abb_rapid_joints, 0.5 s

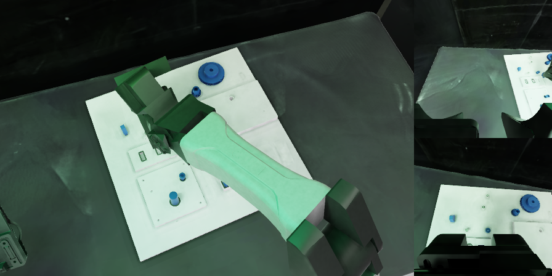R joints 27 129 113 -39 15 14, 496 -31 75, 60 3 -80, 13 -99 6, 9. L joints 1 72 72 -41 0 0, 340 254 222, 76 1 -66, 1 -100 0, 73. Camera 157 -8 767, 40 -13 -91, -31 -95 0
T_ROB_R: MoveAbsJ [27.1,129.4,113.0,-39.0,14.5,14.0], vmax, fine, tool0;
T_ROB_R: g_MoveTo 8.8;
T_ROB_L: MoveAbsJ [0.8,72.4,72.0,-40.6,0.0,-0.1], vmax, fine, tool0;
T_ROB_L: g_MoveTo 73.1;

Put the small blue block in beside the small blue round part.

T_ROB_R: MoveAbsJ [30.9,129.5,112.9,-39.5,17.9,18.7], vmax, fine, tool0;
T_ROB_R: g_MoveTo 0.0;
